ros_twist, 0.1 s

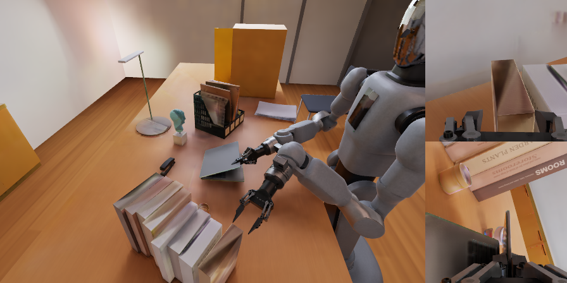R 545 -16 132, 85 48 -22, 36 -22 91, 5. L 513 377 241, 56 76 -33, 80 -60 0, 57. Camera 562 759 842, 9 -80 -60, -99 -11 0

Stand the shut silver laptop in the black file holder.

right_twist: {linear: {x: 0.003, y: -0.137, z: 0.170}, angular: {x: 0.80, y: 0.02, z: 0.00}}
right_gripper: {position: 0.000}
left_twist: {linear: {x: -0.183, y: -0.002, z: 0.035}, angular: {x: 0.13, y: -0.12, z: -0.87}}
left_gripper: {position: 0.062}
